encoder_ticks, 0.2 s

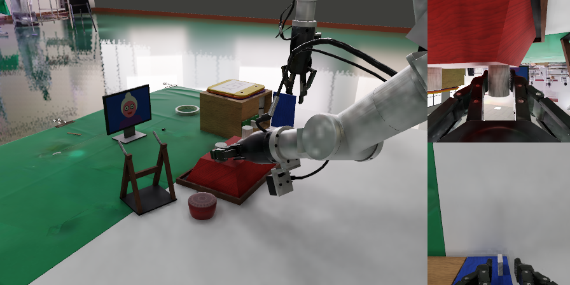R joints 65 54 -156 68 76 -70 -165, 357 -370 112, 1 6 -100, -100 9 0, 32. L joints 8 -11 105 -74 14 -20 75, 368 83 92, 84 -34 -41, 38 93 0, 31. Camera -96 820 501, 50 -76 -40, -84 -55 0
2793,2668,269,2825,2914,1256,167,32,2134,1919,3245,1212,2205,1820,2907,31

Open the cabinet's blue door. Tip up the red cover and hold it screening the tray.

2794,2739,292,2918,2946,1238,229,38,2134,1919,3245,1212,2205,1821,2907,0
